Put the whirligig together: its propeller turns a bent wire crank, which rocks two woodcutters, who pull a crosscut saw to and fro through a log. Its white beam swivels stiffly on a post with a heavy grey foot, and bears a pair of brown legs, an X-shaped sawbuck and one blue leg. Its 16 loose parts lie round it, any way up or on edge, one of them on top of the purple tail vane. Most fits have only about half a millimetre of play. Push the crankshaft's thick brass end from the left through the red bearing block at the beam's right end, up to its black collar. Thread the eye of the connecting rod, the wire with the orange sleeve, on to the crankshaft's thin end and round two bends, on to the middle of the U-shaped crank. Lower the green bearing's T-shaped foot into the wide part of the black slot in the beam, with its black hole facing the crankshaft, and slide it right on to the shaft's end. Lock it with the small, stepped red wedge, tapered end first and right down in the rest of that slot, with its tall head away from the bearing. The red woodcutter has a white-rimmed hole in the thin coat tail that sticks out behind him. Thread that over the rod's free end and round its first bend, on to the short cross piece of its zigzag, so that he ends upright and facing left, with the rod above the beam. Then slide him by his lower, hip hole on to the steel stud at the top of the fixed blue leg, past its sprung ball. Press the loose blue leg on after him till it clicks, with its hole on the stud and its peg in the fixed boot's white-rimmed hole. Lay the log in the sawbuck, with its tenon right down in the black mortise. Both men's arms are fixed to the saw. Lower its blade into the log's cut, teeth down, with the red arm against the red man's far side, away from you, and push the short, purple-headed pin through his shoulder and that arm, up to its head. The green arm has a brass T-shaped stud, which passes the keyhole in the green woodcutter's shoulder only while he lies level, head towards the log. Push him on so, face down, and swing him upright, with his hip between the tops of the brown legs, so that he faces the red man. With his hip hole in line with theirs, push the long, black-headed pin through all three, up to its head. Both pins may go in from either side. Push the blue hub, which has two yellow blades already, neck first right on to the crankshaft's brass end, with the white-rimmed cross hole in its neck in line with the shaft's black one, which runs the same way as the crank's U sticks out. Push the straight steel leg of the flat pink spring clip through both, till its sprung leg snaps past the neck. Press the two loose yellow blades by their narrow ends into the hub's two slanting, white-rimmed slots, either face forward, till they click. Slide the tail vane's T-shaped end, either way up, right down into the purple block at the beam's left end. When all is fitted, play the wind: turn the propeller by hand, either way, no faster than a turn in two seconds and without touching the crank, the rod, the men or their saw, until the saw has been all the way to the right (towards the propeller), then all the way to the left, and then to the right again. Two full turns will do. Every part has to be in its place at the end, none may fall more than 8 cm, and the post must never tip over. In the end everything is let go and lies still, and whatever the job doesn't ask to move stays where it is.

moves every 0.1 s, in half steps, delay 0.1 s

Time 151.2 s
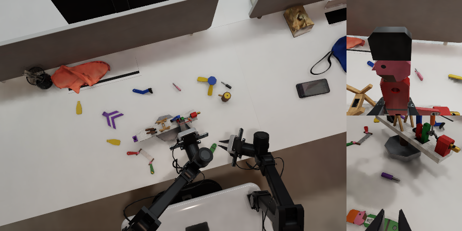C581 R548811268413544523527502596016 L506791290465524591593497537024

L498506501
L499506502
L500506500
L498506499
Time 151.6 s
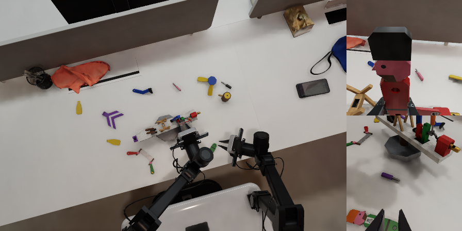C581 R548811268413544523527502596016 L506790290465524590593497537024

L498506499
L500506500
L500506500
L500506500
L500504500
